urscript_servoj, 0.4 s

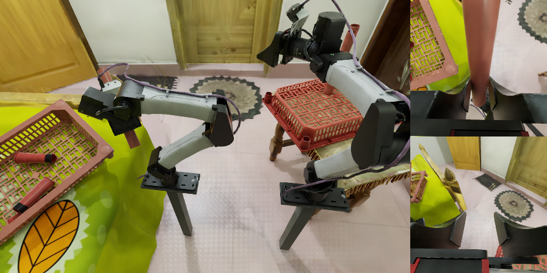R joints 13 65 60 1 -41 -1, 324 -60 355, 58 81 -5, 81 -58 -4, 64. L joints 98 36 49 -69 45 47, 82 393 207, 64 49 -59, 60 -80 -1, 35. Camera -406 2 720, 66 16 -73, 16 -98 -7
servoj([0.2225, 1.1381, 1.0502, 0.0174, -0.7223, -0.0103]) # right
rq_move(68) # right
servoj([1.7107, 0.6302, 0.8589, -1.2099, 0.7804, 0.8203]) # left
rq_move(152) # left

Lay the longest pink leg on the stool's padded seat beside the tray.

servoj([0.3615, 1.3452, 1.2721, 0.0436, -0.8786, -0.0068]) # right
rq_move(65) # right
servoj([1.4835, 0.4473, 0.7850, -1.1533, 1.0343, 0.6496]) # left
rq_move(255) # left
